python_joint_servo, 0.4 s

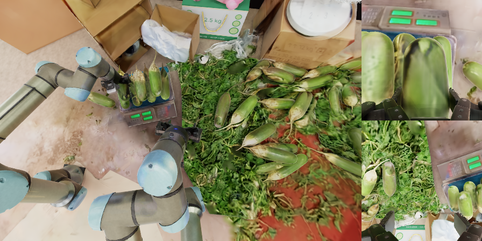R joints -72 -53 -112 -78 80 18, 368 -366 429, 48 -1 -88, 2 100 0, 87. L joints -106 -108 -90 -70 91 -39, 559 11 201, 4 2 -100, -42 91 0, 69. Camera 278 -426 1029, 17 11 -98, 16 -98 -8
right.servo_j([-1.257, -0.920, -1.952, -1.366, 1.402, 0.312])
right.gripper.move(0.087)
left.servo_j([-1.842, -1.882, -1.567, -1.225, 1.595, -0.688])
left.gripper.move(0.069)

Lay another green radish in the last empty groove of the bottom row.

left.servo_j([-1.843, -1.905, -1.616, -1.155, 1.595, -0.688])
left.gripper.move(0.044)
